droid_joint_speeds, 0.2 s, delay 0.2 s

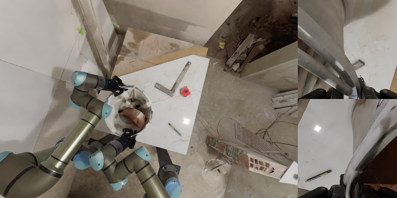R joints 143 -94 112 -105 -124 110, 274 28 256, 41 -37 -83, 80 59 13, 18. L joints 79 -86 112 -136 -124 45, 536 181 258, 17 -60 -78, 89 43 -13, 23. Camera 440 -18 1139, 8 3 -100, 29 -96 -1

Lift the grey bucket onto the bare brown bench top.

[0.01, 0.02, -0.02, 0.01, 0.00, 0.00, 0.63, -0.02, -0.02, 0.02, 0.00, 0.00, -0.02, 0.58]
